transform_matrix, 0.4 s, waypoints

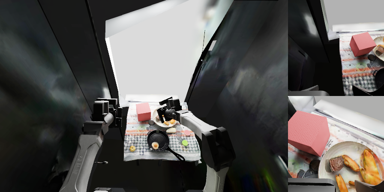R 481 -74 87, 60 36 -71, 52 -86 0, 72. L 336 244 247, 75 -2 -66, -3 -100 -1, 74. Camera -47 64 853, 70 1 -72, 2 -100 0
right matrix: 0.608 0.516 0.603 0.481 0.365 -0.857 0.365 -0.074 0.705 -0.002 -0.709 0.087; gripper: 0.072
left matrix: 0.655 -0.035 0.755 0.336 -0.028 -0.999 -0.022 0.244 0.755 -0.006 -0.656 0.247; gripper: 0.074

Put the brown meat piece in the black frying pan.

right matrix: 0.625 0.286 0.727 0.466 0.102 -0.952 0.287 -0.067 0.774 -0.105 -0.624 0.090; gripper: 0.074
left matrix: 0.657 -0.035 0.753 0.336 -0.028 -0.999 -0.022 0.244 0.754 -0.006 -0.657 0.247
